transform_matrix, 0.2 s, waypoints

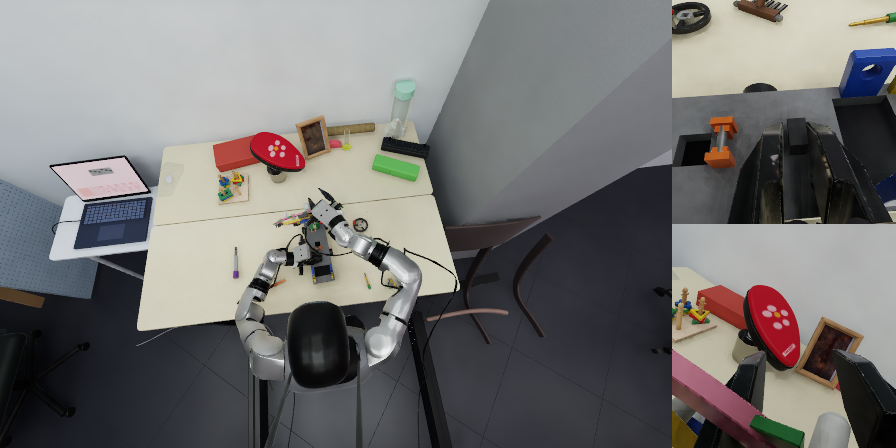R 439 -3 263, 86 50 -6, 48 -78 39, 39. L 304 11 39, 6 -88 -46, -100 -6 -1, 13. Camera 45 -41 994, 38 -2 -93, -9 -100 -2
right matrix: -0.154 0.479 0.864 0.439 0.367 -0.784 0.500 -0.003 0.917 0.394 -0.055 0.263; gripper: 0.039
left matrix: 0.020 -0.998 0.063 0.304 -0.464 -0.065 -0.884 0.011 0.886 -0.012 -0.464 0.039; gripper: 0.013

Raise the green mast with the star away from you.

right matrix: -0.153 0.480 0.864 0.440 0.370 -0.783 0.500 -0.006 0.917 0.396 -0.058 0.263; gripper: 0.038
left matrix: 0.033 -0.994 0.107 0.312 -0.477 -0.109 -0.872 0.019 0.878 -0.022 -0.477 0.037; gripper: 0.026
